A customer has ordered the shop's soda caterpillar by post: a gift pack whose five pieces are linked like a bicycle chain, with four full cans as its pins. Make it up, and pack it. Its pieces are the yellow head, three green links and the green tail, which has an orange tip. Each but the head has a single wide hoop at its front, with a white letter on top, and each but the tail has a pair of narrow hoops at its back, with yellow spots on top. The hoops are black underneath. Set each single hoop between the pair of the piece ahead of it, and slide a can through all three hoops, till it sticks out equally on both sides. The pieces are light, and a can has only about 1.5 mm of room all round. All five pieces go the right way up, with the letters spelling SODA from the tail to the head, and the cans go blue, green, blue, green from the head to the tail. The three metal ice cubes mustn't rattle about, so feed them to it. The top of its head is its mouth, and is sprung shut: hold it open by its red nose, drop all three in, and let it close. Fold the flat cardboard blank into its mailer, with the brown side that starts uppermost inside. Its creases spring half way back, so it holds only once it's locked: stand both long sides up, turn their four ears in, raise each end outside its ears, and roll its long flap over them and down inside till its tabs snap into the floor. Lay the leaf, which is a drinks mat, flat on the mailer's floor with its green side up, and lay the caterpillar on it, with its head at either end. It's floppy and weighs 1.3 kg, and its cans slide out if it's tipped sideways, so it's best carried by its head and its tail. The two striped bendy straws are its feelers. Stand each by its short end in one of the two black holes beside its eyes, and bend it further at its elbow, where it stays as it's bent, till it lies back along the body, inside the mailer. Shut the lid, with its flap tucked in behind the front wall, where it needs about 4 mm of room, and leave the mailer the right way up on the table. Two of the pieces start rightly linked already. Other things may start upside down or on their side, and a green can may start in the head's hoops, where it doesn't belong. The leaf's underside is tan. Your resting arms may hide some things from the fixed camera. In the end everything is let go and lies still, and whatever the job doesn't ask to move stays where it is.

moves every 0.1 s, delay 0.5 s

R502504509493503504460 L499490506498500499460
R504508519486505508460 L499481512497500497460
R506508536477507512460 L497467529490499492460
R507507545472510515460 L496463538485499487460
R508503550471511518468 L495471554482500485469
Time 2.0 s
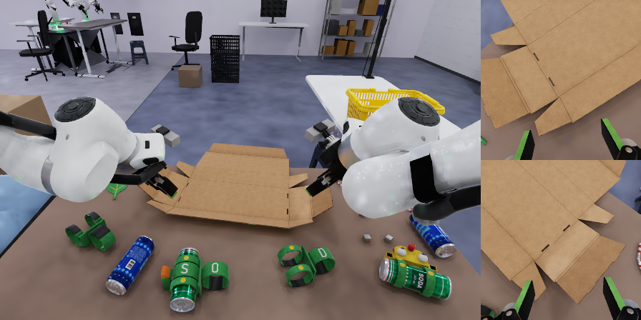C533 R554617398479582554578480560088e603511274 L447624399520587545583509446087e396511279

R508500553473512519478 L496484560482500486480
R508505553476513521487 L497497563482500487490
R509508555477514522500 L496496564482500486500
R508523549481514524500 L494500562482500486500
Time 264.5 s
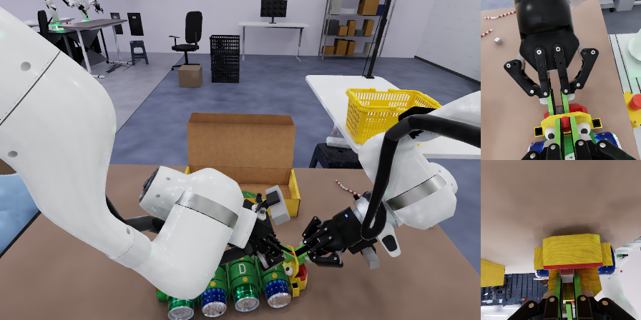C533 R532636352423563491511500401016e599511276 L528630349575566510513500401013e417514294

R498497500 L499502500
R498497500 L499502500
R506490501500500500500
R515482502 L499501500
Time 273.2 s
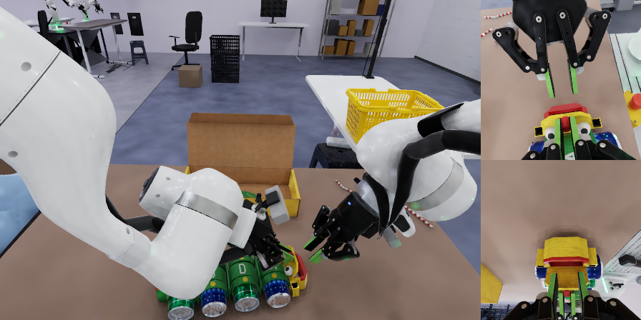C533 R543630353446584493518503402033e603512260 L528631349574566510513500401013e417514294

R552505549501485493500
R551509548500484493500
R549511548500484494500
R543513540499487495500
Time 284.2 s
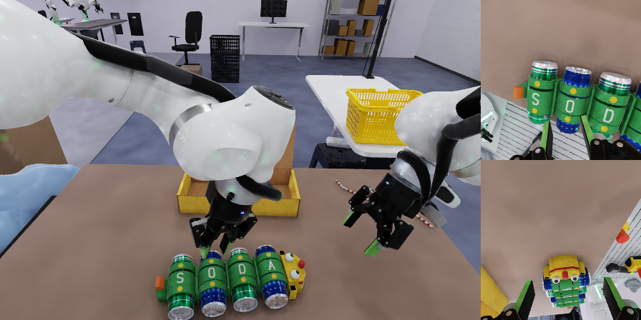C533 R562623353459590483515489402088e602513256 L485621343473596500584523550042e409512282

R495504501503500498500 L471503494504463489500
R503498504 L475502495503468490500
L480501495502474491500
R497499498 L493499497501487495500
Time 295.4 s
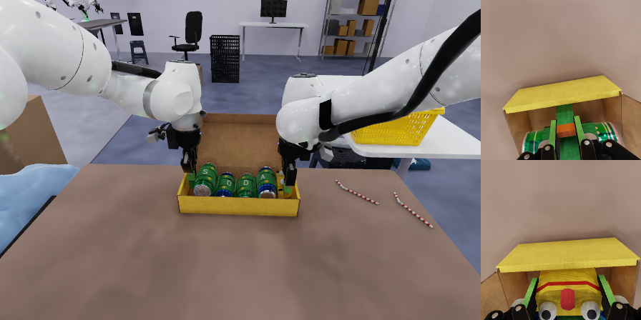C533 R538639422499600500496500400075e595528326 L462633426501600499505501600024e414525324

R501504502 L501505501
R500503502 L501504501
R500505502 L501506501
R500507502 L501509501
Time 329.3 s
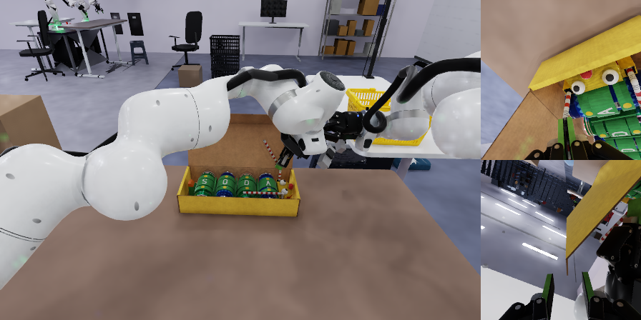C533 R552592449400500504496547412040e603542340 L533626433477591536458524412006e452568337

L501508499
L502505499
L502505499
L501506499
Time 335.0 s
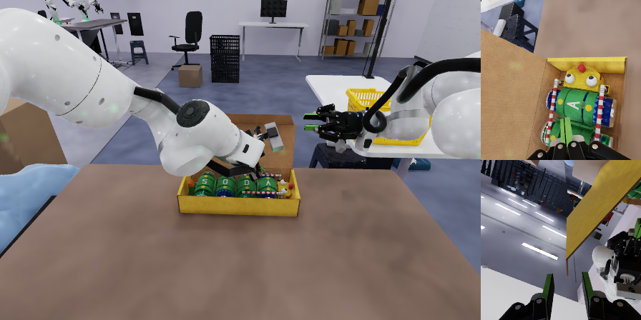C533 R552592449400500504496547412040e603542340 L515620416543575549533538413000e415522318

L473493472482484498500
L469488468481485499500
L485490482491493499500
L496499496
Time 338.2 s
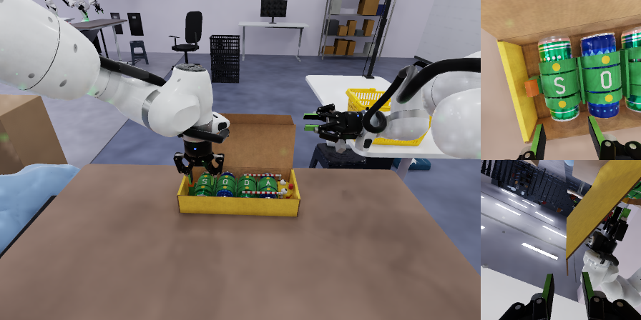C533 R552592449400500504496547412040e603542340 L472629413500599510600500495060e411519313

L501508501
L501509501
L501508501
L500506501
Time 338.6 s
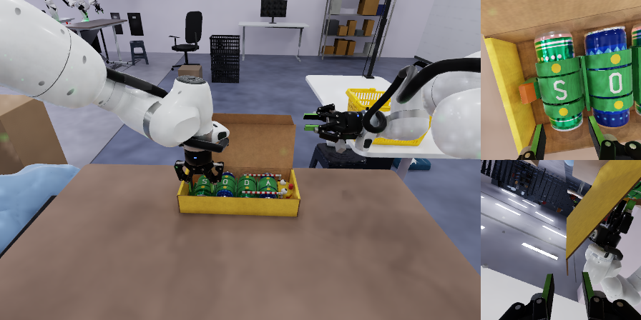C533 R552592449400500504496547412040e603542340 L472636413500600510600500494060e412520316

L500507500
L500507501
L500503501
hold
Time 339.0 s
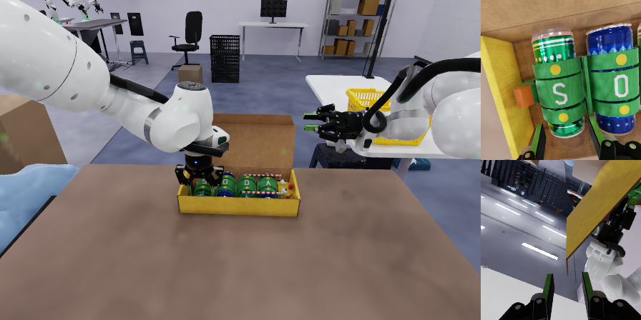C533 R552592449400500504496547412040e603542340 L472639413500600510600500494060e412521318

L501499501501500500460
L501499501501500500460
L500500500500500500460
L499500500500500500460
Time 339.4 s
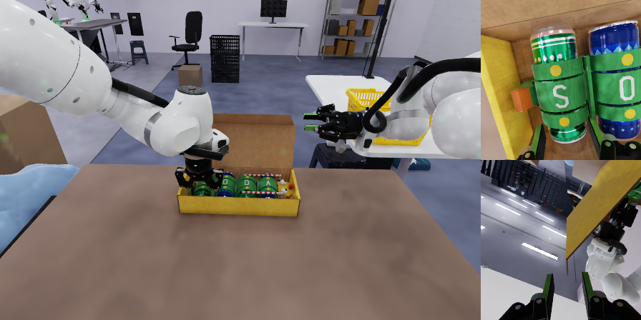C533 R552592449400500504496547412040e603542340 L472641413500600510600500494060e413522319

L499500498500500500460
L499500497500500500460
L499500495
L499500494
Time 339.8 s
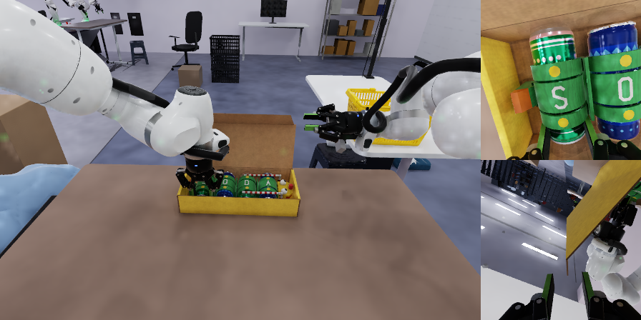C533 R552592449400500504496547412040e603542340 L472641413500599510600500494048e413522319

L499500495
L500500497
hold
hold
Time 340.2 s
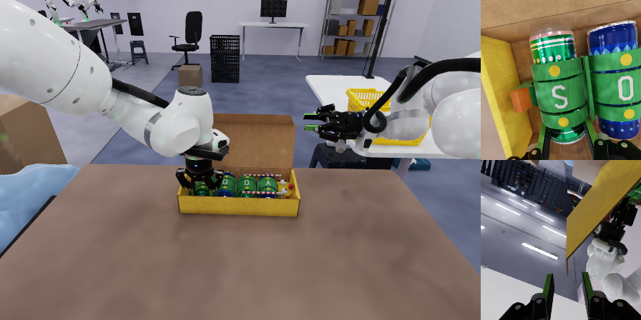C533 R552592449400500504496547412040e603542340 L472641413500599510600500494048e413521318

R485500501 L500500499500500499514
R471500503498499500500 L500500499500500499510
R465500503 L500500499500500500510
R472500503
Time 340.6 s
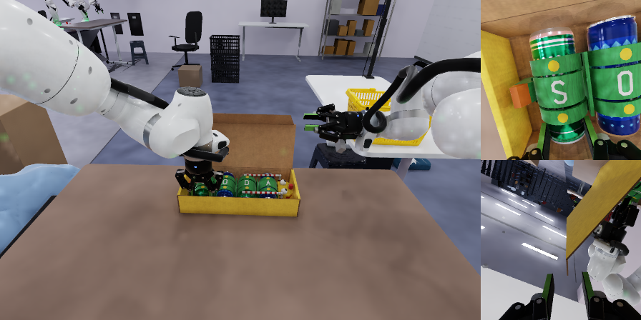C533 R552592449400500504496547412040e602542340 L472641412500599511600501494048e412521317

R490499501
hold
R501499500500501500460 L500488501
R501500500500500500460 L500478500
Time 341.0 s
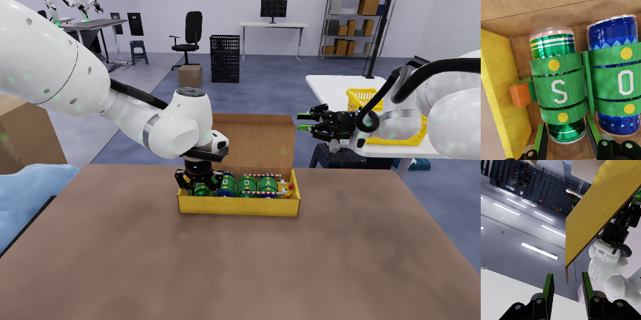C533 R542593449400500503498546411040e600542340 L472641412500599511600500494058e412521317

R500500500500500500463 L503461495502504500500
R500500499500500500473 L506454489504508500500
R500500499500500500483 L513460477510518500460
R500500499500500500493 L519471469514526500460
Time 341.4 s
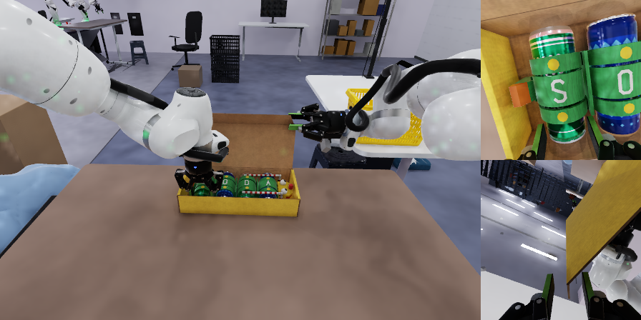C533 R540592450400500503497546411037e598542340 L472640412500599511600500494058e412520315

L524481461513530497460
L523481462508531496460
L519483469503527494467
L516487474501522494477
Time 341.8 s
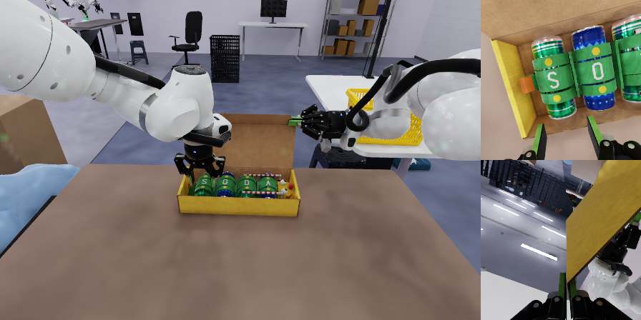C533 R540592450400500503497546411005e598542340 L474625410501599516599502485056e411517307

L508495488500511496488
L502498497499503498500
L500501502
hold
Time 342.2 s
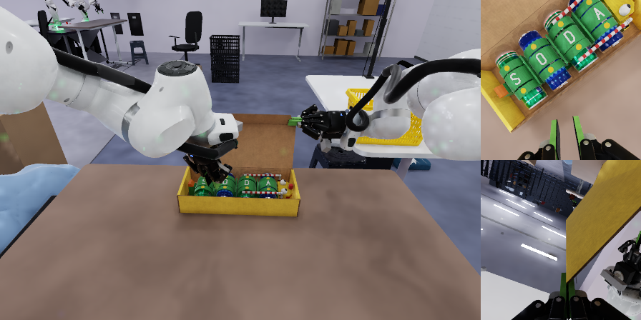C533 R540592450400500503497545411003e598542340 L484615395514595528583504445018e408512289

hold
hold
hold
R500499488516500500497
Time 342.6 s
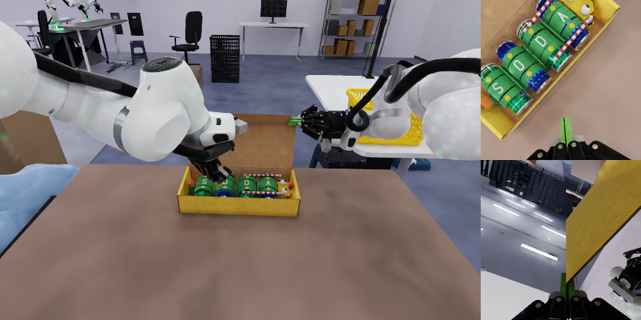C533 R540592450400500503497545411003e598542340 L487613390522594526575501434000e406512284

R499499475533500499497
R499500466538500499497
R499502467538501499497
R499505471538501499497
R499506472538500499497
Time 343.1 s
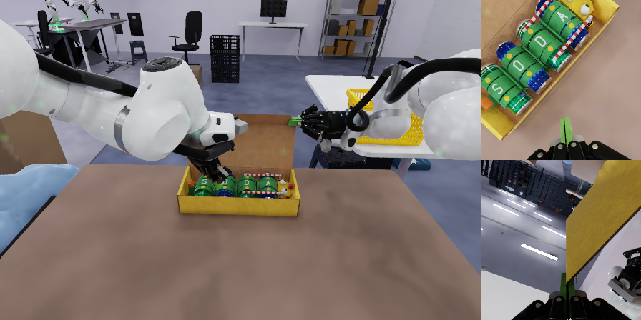C533 R540592449400500503497554416003e599540338 L487613390522594525575500433000e406512284

R499509473538500499497
R500510473538500499497
R500512474538501499497
R500513476538501499497
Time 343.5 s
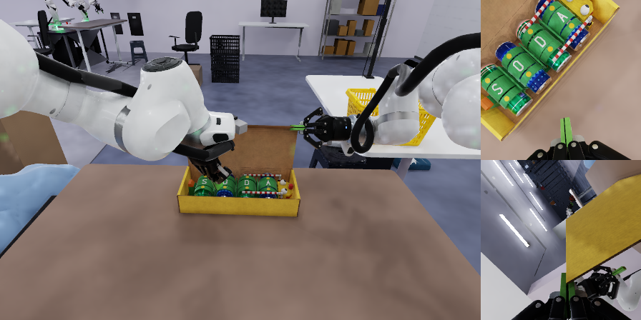C533 R539593435400500503499591459003e599533332 L487613390523594525575500433000e406512284

R500514478538501499497
R500515479538500499497
R500517481538500499497
R500518482538500499497
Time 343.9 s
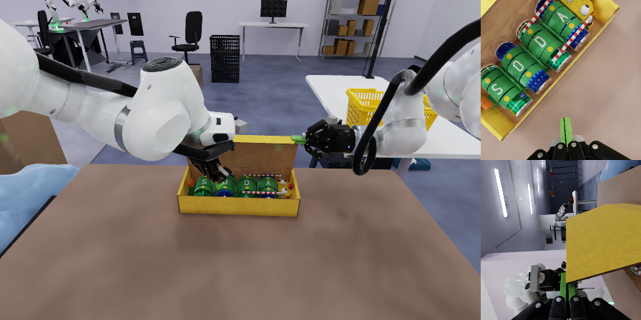C533 R539597425400500503500600508004e599529327 L487613390523594525575500433000e406512284

R500519484538500499497
R500520486538500499497
R500521488538500500497
R500523490538500500497
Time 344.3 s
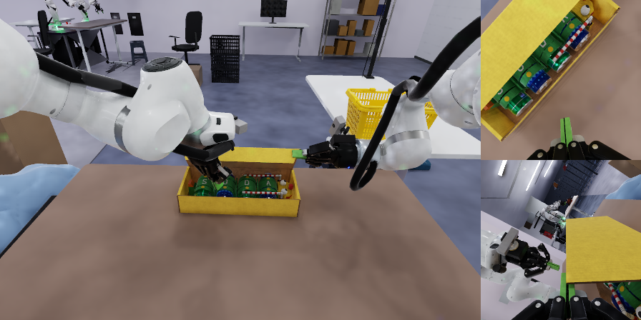C533 R538604416400500503502579561004e599526324 L487613390523594525575500433000e406512284

R500521493529500500497
R500517495521500500497
R501512498513500500497
R501511498507501501497
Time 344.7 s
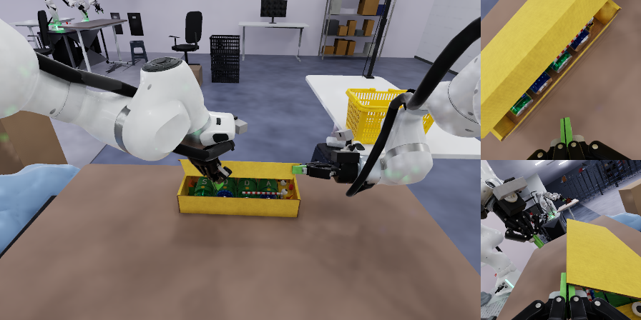C533 R538613409400501503503533594004e599526324 L487613390523594525575500433000e406512284

R501509499
R501508499
R501508499499500501497
R501508499497500501497
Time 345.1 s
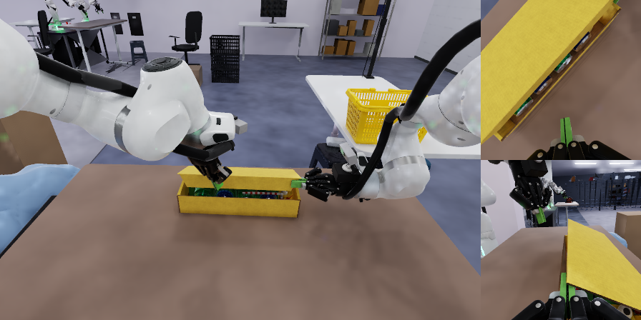C533 R538622406400501503503494600004e598529327 L487613390523594525575500433000e406512284

R501505500
hold
R501497502
R501497502
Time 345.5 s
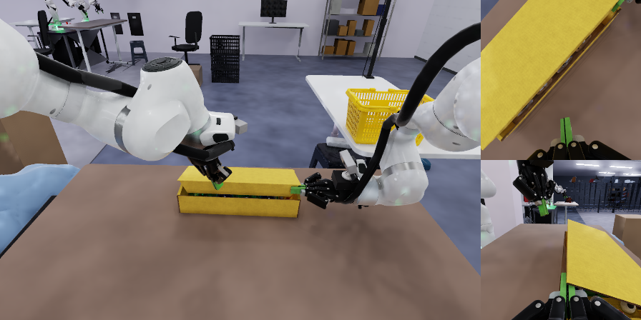C533 R538626404400500503503491600004e598530329 L487613390523594525575500433000e406512284

R501498502
R501499502
R501499502
R501499502
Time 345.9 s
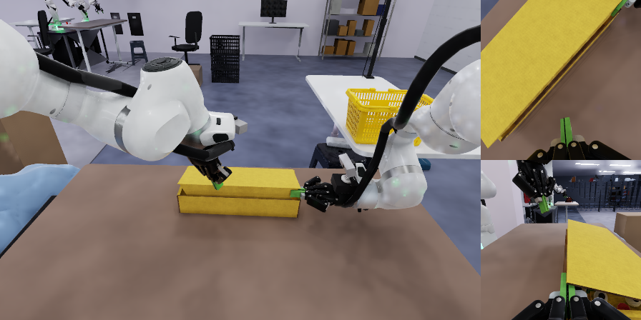C533 R538628403400500503503493600004e598531330 L487613390523594525575500433000e406512284

R501499502
R501499502
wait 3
L504502514
L509505528
L511507535
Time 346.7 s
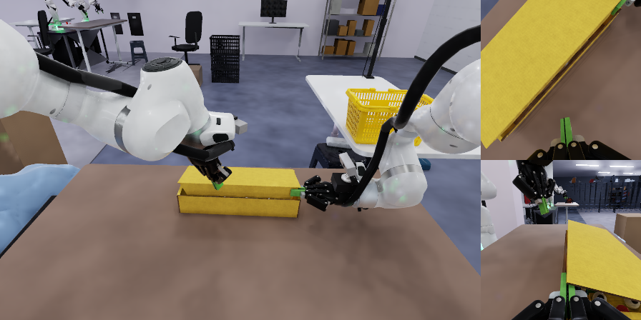C533 R538627404400500503503493600004e598531330 L487613390523594525575500433000e407512287

L510509533
L510508530
L509508529
L506515520
L502520508
R500501500500500499514 L500513500
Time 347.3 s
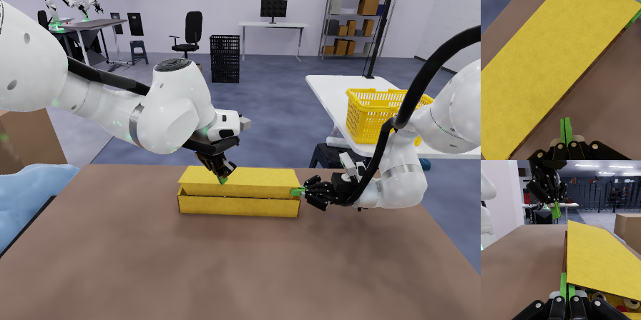C533 R538627404400499503503493600004e598531330 L491616401523594525574500433000e410514296

R500500500500500499511 L500503500
R499498499500500500510
R497498498
R507499498
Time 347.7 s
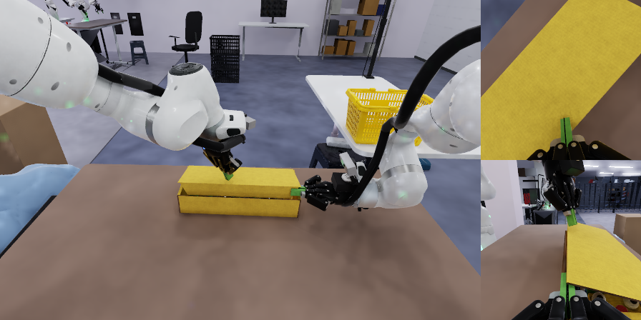C533 R538627404400499503503493600004e598531330 L493622409523594525574500433000e412516306

R517499497
R525498497
R524498496
R516491492500498500536
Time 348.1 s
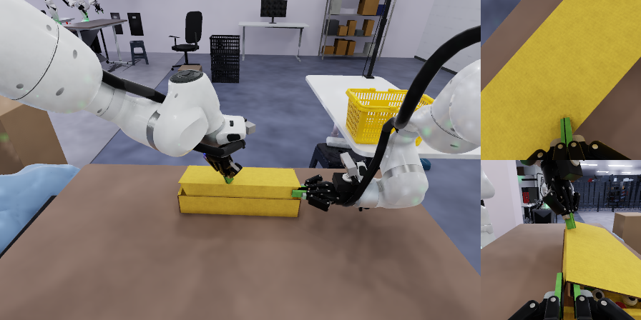C533 R539628405400500504504493600014e598531330 L494623409523594525574500433000e413517307

R512484490500498500536
R512477488500499500533 L500506500
R513477487500499500523 L500512499
R513479486500499500514 L500517499
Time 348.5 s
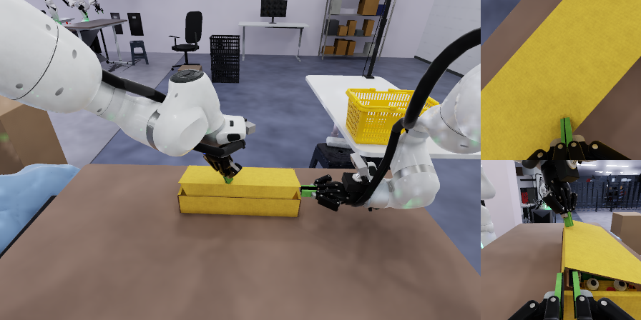C533 R547627405400500505505493600014e600531330 L493623409523594525575500433000e413517307

R513480487500499500505 L501517499
R506487491 L500515500
R500495494 L500515500
R495502497 L500510500
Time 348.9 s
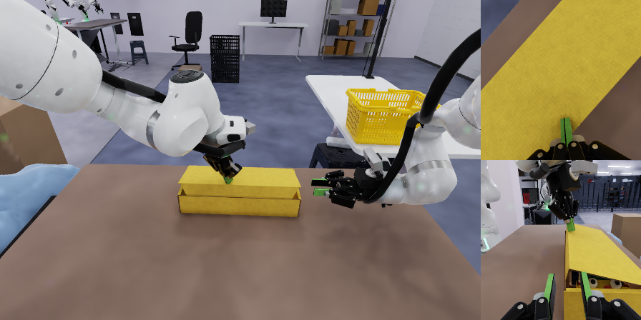C533 R554621402400500504504493600041e603528326 L493624409522594525575500433000e413517307

R495502497 L500504500
R498500499 L496485499501500500540
L492471496501500500540
L489466494500500500540
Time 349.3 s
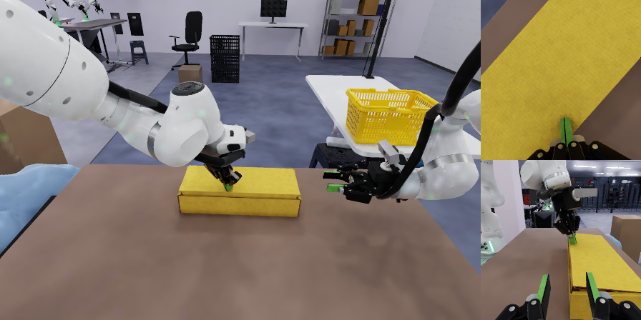C533 R559614399400500504504493600050e606524320 L493630408522594525575500433000e414518309

L481476489499500500536
L474488487499500500527
L469489486500500499517
L470485485500500499507
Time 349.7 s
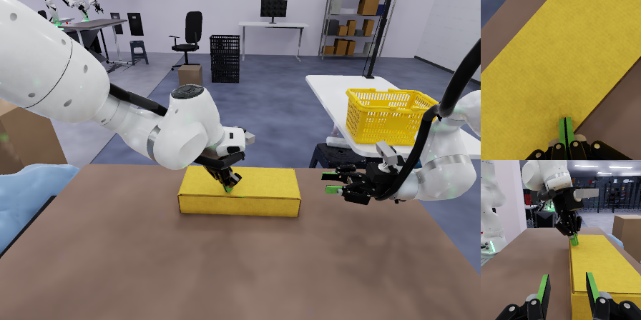C533 R558615399400500504504493600050e605524321 L492626408522594526575501434013e413517307

L471485485
L473488486
L483493491
L487494493
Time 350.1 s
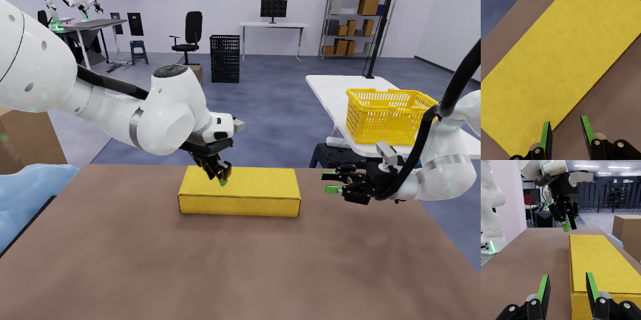C533 R558615399400500504503493600050e605524321 L482618404522594526575501434050e408513295

L488495495
L485493494
L488494493
L492496495
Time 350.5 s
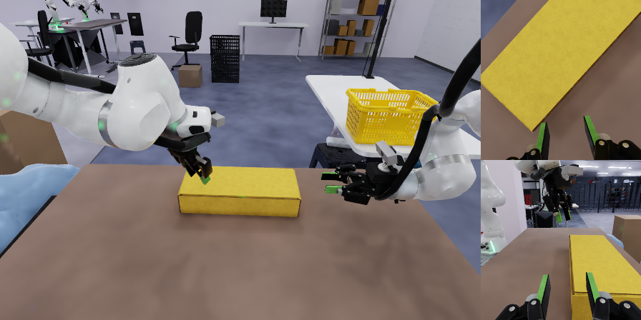C533 R558615399400500503503493600050e605524321 L472612398522594526575501434050e404511284

L494498496
L494497497
L494497496
L494497497
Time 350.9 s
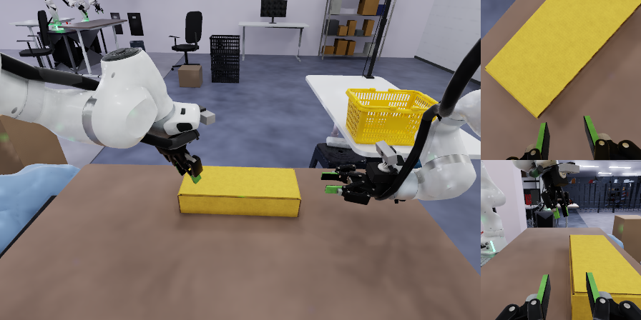C533 R558615399400500503503493600050e605524321 L467610396522594526575501434050e402511280

L495498497
L498499498
hold
hold
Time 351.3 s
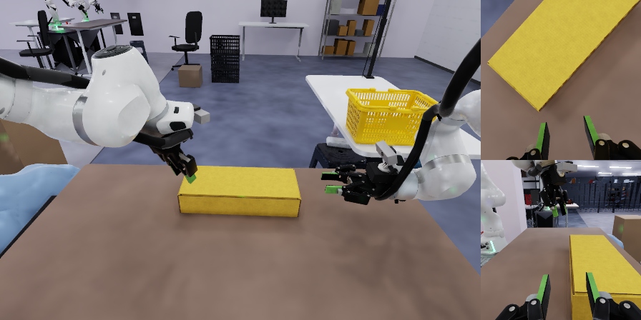C533 R558615399400500503503493600050e605524321 L464609395522594526575501434050e401511276

hold
hold
hold
hold
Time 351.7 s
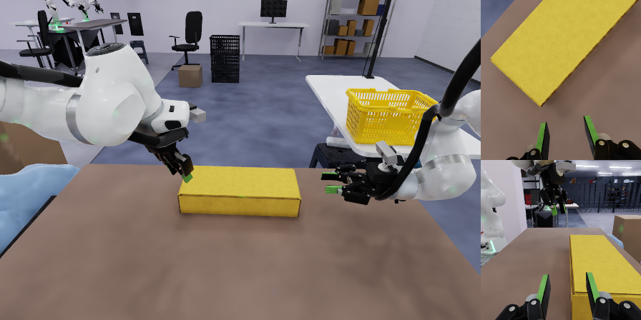C533 R558615399400500503503493600050e605524321 L463608394522594526575501434050e401511275

hold
hold
hold
hold
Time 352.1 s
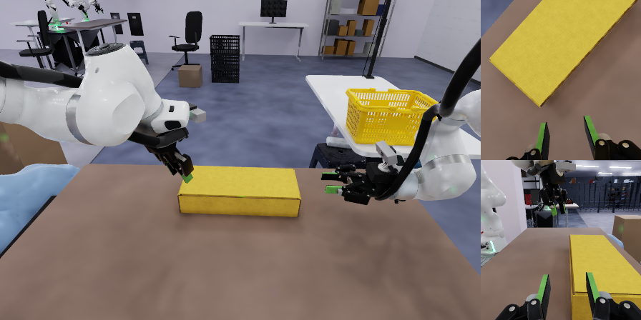C533 R558615399400500503503493600050e605524321 L463608394522594526575500434050e400511275

hold
hold
hold
hold
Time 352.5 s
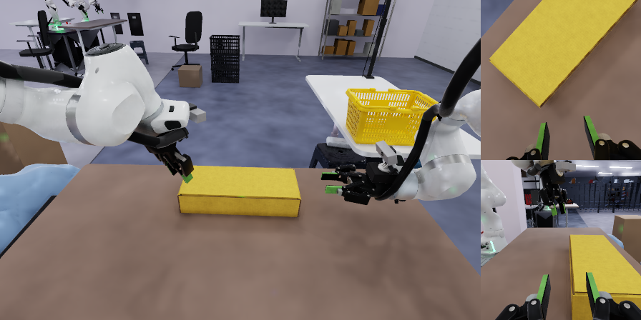C533 R558615399400500503503493600050e605524321 L463608394522594526575500434050e400511275

hold
hold
